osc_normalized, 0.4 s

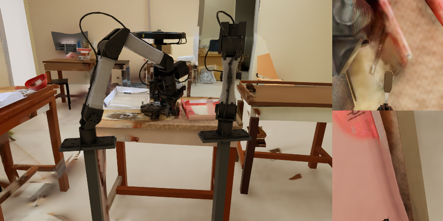R 257 -397 134, 24 -11 -96, -41 -91 0, 0. L 220 -94 69, 34 -19 -92, -63 -78 -7, 1. Camera -873 83 413, 94 -12 -31, -13 -99 0

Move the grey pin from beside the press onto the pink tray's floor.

[0.000, 0.000, 0.000, 0.000, 0.000, 0.000, 1.00, -0.019, -0.147, 0.105, -0.076, -0.032, -0.011, 1.00]
